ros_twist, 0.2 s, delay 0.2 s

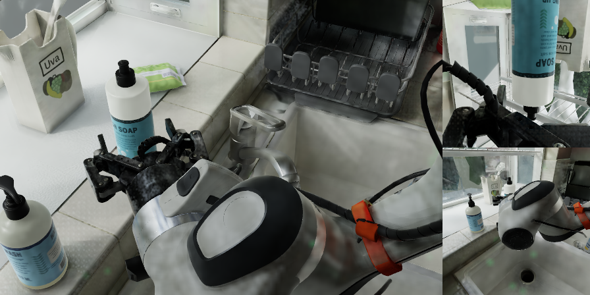R 719 152 142, 77 -64 -4, 64 77 1, 87. Camera 379 522 569, 35 -64 -68, -87 -49 0

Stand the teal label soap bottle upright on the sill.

twist: {linear: {x: 0.000, y: 0.000, z: 0.000}, angular: {x: 0.00, y: 0.00, z: 0.00}}
gripper: {position: 0.088}
